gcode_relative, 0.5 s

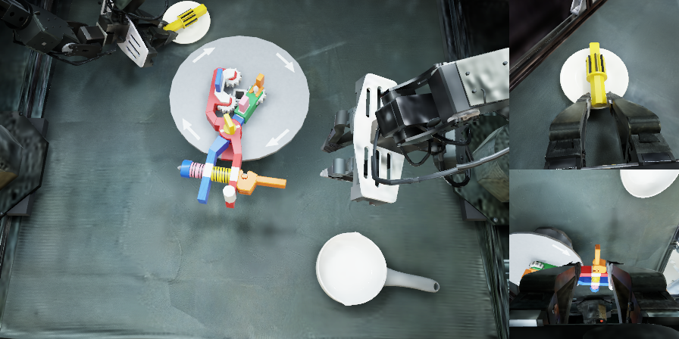R -61 -116 225, 4 34 -94, -99 11 0, 29. L 295 164 20, 51 -68 -53, -80 -60 0, 18. Camera -263 -23 776, 33 1 -95, 2 -100 0

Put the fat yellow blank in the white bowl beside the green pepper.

T1 G91 G1 X0.0 Y0.0 Z0.0 A0.0 B0.0 C0.0 S29.7
T2 G91 G1 X-0.7 Y1.0 Z-0.9 A0.3 B0.1 C-0.1 S34.0
